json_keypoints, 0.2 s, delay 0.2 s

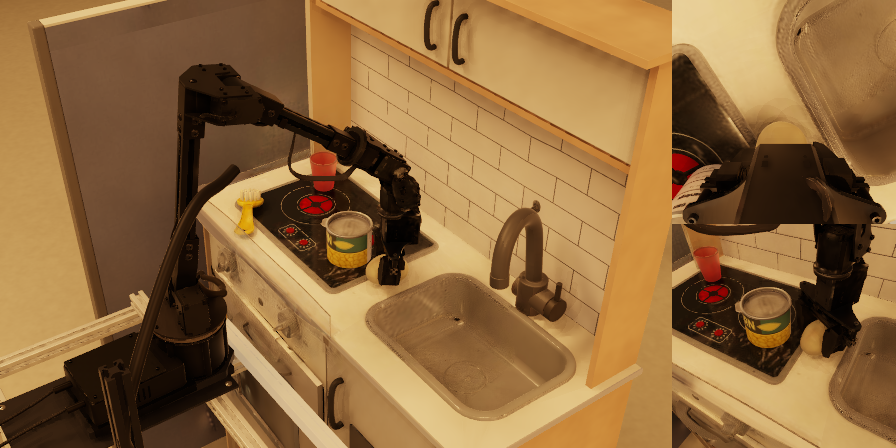R 280 -48 18, -1 1 -100, -51 -86 0, 43. Camera -347 -798 759, 48 67 -56, 81 -59 -1
{"arm": {"points": [281.0, -48.3, 137.8, 296.5, -20.5, 17.9, 264.1, -74.5, 17.8]}}

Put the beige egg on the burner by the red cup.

{"arm": {"points": [282.0, -47.9, 148.9, 287.7, -39.1, 29.0, 277.6, -56.4, 28.9]}}
